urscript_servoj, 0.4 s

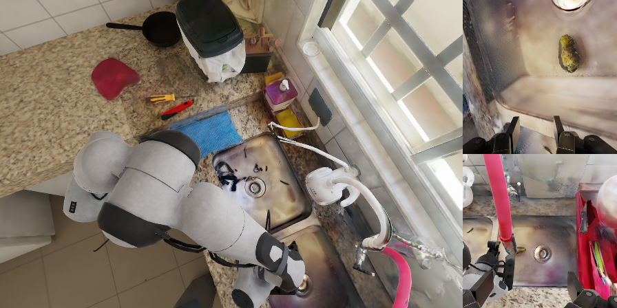R joints -4 -63 -7 -161 -1 127 -9, 355 -330 394, 49 2 -87, 1 -100 -2, 88. L joints -32 35 -18 -117 90 139 -27, 471 -145 25, 63 9 -77, -77 16 -62, 43. Camera 296 9 978, 11 27 -95, 92 -39 0
servoj([-0.0635, -1.1013, -0.1295, -2.8067, -0.0200, 2.2116, -0.1579]) # right
rq_move(1) # right
servoj([-0.5566, 0.6027, -0.3225, -2.0488, 1.5626, 2.4208, -0.4663]) # left
rq_move(130) # left

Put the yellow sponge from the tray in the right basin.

servoj([-0.5697, 0.4484, -0.2686, -2.2352, 1.6281, 2.2960, -0.3973]) # left
rq_move(128) # left
